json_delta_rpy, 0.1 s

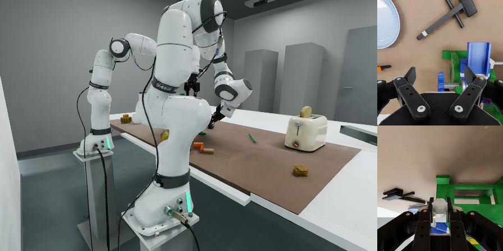R 496 -107 90, 4 73 -69, -100 4 -2, 23. L 548 145 229, -6 1 -100, -2 -100 -1, 83. Camera -346 -914 327, 62 75 -22, 77 -64 0

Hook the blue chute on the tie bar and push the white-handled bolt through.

{"right": {"position": {"x": 0.2, "y": 2.5, "z": 0.1}, "grip": 0.00}}
